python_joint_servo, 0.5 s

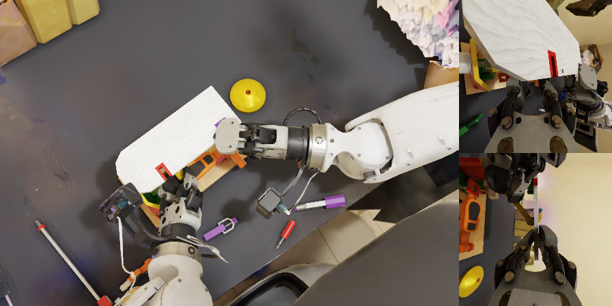R joints 4 -36 -47 -111 -119 43 20, 420 -76 206, 62 78 1, -2 1 100, 9. L joints 29 -48 5 -119 -38 30 36, 411 4 153, 75 -51 -43, -7 -70 71, 19. Camera 208 46 1001, 22 -15 -96, -56 -83 0
right.servo_j([0.078, -0.620, -0.825, -1.943, -2.069, 0.758, 0.341])
right.gripper.move(0.009)
left.servo_j([0.513, -0.831, 0.083, -2.075, -0.662, 0.525, 0.631])
left.gripper.move(0.019)

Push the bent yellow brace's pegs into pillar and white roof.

right.servo_j([0.078, -0.621, -0.824, -1.943, -2.069, 0.758, 0.341])
right.gripper.move(0.006)
left.servo_j([0.513, -0.827, 0.083, -2.080, -0.662, 0.525, 0.629])
left.gripper.move(0.015)
